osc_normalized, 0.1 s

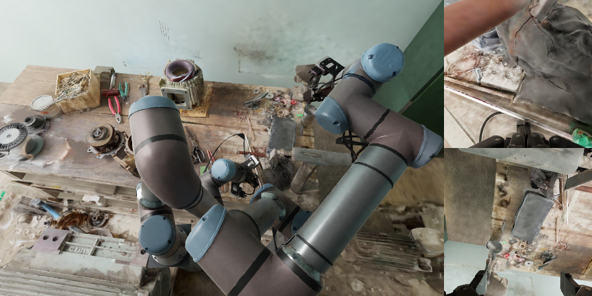R 367 -308 424, 48 -2 -87, 0 100 -2, 87. L 280 -117 22, 27 -47 -84, -87 -50 0, 2. Camera -160 26 1009, 52 0 -85, -3 -100 -2

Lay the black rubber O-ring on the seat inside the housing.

[0.000, 0.000, 0.000, 0.000, 0.000, 0.000, -1.00, -0.028, 0.066, 0.080, 0.022, 0.011, 0.003, 0.99]
